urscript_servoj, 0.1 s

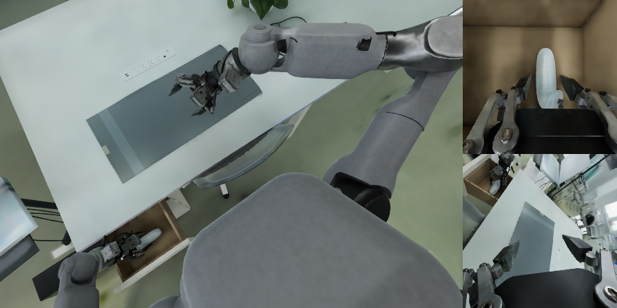R joints -112 -28 86 114 36 -1 -38, 480 -57 291, 33 66 -68, 69 32 65, 88. L joints 77 -25 -16 -94 1 -7 61, 265 343 -139, 1 -46 -89, -100 0 -1, 60. Camera 96 19 915, 26 -17 -95, -56 -83 0
servoj([-1.9561, -0.4967, 1.4971, 1.9816, 0.6273, -0.0188, -0.6604]) # right
rq_move(1) # right
servoj([1.3389, -0.4400, -0.2828, -1.6472, 0.0099, -0.1213, 1.0562]) # left
rq_move(81) # left

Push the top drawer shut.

rq_move(0) # right
servoj([1.4507, -0.3412, -0.3830, -1.6922, -0.0965, -0.1220, 1.0368]) # left
rq_move(78) # left
